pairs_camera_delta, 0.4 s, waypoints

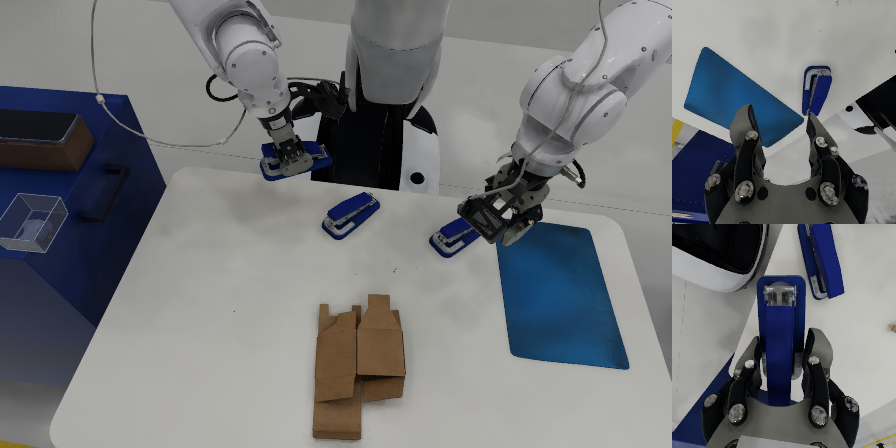R -81 -125 815, 19 51 84, 35 76 -54, 54. L 272 2 719, -10 63 77, -57 -67 47, 58. Camera 729, 3 -59 -81

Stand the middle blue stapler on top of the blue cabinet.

R: position x=-159 y=-46 z=-3 rotation rx=-0.3 ry=+6.5 rz=+9.7 grip=-14 | L: position x=+0 y=+0 z=+0 rotation rx=+0.0 ry=+0.1 rz=+0.0 grip=-1
